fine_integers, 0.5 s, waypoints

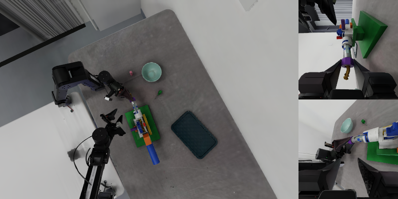R 271 70 142, 58 57 -58, 6 -74 -67, 50. L 368 111 93, 39 -92 -1, 1 2 -100, 33. Camera 413 -17 936, 5 10 -99, 88 -47 0
27112,7033,14187,-22886,2118,-7687,4969,36759,11088,9323,-3888,20097,-19810,3287

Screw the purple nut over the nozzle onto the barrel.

27126,7040,14205,-22884,2128,-7685,5034,36766,11088,9468,-3888,20097,-19810,5040
